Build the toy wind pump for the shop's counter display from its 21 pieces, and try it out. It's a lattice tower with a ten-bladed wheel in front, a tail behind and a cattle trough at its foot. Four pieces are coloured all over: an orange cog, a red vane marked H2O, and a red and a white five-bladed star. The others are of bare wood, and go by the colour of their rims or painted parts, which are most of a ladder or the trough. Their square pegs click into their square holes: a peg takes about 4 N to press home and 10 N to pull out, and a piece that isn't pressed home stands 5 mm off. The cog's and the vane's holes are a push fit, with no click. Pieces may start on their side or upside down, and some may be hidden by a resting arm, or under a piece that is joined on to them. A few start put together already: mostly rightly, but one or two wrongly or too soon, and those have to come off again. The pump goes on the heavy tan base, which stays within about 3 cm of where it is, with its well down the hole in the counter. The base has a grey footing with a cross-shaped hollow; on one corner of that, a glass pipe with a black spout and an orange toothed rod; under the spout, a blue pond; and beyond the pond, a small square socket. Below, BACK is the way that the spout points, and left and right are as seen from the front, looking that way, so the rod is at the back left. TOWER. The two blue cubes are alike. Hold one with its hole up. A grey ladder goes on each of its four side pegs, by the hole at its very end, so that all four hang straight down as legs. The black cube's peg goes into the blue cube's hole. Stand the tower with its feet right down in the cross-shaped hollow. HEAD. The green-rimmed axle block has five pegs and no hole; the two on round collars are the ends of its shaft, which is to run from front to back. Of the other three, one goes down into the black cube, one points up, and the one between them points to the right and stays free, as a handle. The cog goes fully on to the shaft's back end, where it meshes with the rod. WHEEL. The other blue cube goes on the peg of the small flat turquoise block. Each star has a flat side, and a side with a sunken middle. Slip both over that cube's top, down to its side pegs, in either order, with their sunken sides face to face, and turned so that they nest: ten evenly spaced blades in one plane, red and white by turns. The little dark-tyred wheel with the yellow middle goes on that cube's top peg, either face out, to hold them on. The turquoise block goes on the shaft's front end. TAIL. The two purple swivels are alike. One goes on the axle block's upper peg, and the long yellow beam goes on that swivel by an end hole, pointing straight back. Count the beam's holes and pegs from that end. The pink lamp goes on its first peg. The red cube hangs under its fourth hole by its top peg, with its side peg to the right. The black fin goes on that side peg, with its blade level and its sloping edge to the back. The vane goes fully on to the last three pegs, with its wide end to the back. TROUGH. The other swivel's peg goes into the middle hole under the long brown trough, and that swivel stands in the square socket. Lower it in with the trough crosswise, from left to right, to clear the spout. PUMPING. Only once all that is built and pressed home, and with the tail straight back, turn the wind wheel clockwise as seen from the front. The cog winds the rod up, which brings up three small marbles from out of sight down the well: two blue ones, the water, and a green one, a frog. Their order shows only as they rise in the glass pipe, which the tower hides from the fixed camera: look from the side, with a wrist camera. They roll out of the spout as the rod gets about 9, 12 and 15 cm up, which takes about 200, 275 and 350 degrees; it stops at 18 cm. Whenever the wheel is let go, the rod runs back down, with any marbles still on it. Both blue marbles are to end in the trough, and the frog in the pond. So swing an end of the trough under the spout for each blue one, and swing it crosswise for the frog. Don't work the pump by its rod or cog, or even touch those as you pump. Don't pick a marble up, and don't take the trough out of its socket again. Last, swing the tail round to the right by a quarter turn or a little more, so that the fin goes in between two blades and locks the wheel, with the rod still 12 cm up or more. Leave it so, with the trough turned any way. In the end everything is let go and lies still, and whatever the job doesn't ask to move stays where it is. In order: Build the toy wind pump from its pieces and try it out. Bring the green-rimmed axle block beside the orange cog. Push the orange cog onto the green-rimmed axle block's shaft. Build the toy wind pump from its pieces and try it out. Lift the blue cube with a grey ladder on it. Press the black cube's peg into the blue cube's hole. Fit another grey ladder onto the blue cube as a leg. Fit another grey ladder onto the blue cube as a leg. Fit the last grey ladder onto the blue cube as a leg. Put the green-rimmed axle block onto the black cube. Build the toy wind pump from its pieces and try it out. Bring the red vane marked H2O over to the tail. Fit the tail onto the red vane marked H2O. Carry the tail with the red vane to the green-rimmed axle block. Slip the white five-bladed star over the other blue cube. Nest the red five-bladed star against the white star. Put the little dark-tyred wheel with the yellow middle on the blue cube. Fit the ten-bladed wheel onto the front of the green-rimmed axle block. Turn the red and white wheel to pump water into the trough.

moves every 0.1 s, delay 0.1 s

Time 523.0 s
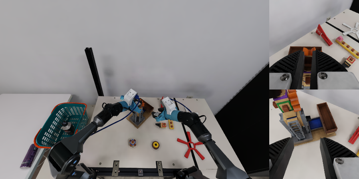C546 R542656354453568556582510557047 L515649368564545562573492432013

L500487503504499498490
L500487503504499498490
L500487503504499498490
L500487503504499498490
L500487503504499498490
L500487503504499498490
L500488503504499498490
L500488502503500499490
L500489502503500499490
L499489502503500499490
L500489502503500499490
L500489502503499499490
L499489502503499499490
